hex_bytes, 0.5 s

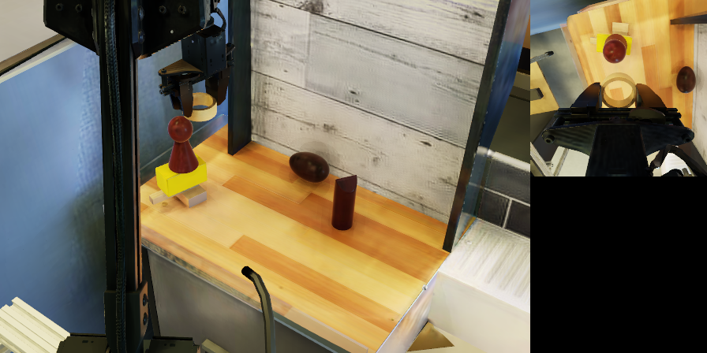R -75 432 693, 0 100 -2, 75 1 66, 39. Camera 601, 0 62 79, 100 0 0

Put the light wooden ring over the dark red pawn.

9397C58287F78068DE685
